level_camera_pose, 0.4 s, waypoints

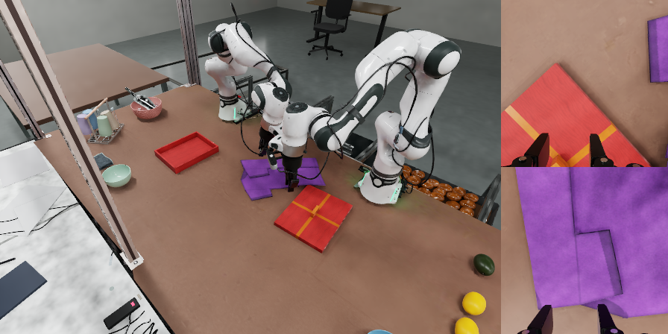R 52 819 1095, -18 96 20, 2 21 -98, 41. L 157 783 810, 1 100 -1, -16 1 99, 37. Camera 972, 0 64 76, 100 0 0
R513705524482596520502521402041 L539696453501600499484501599037

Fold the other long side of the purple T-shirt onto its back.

R505702532489598518483516403040 L530704465500600500479500598036
